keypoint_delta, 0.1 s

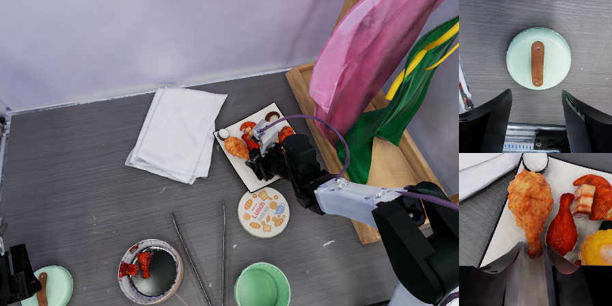R 66 740 335, -65 48 58, 67 2 74, 25. L -428 667 10, -7 96 28, 96 -1 27, 57. Camera 769, 0 90 43, 100 0 0

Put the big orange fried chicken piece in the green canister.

R499499502502503503495501497 L500500500504500501495500499
